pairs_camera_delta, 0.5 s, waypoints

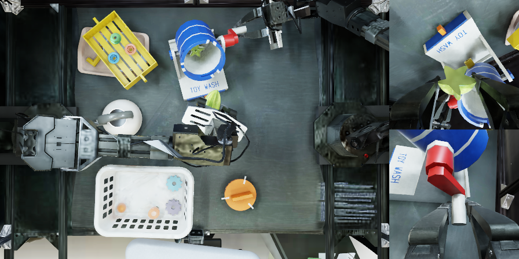R 125 -279 755, -86 12 49, -25 -95 -20, 17. L 44 -68 702, -8 -48 88, -92 -31 -25, 43. Camera 870, 1 -1 -100

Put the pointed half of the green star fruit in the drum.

R: grip=-17 | L: position x=-9 y=-58 z=-58 rotation rx=+19.2 ry=+14.9 rz=-28.0 grip=-43
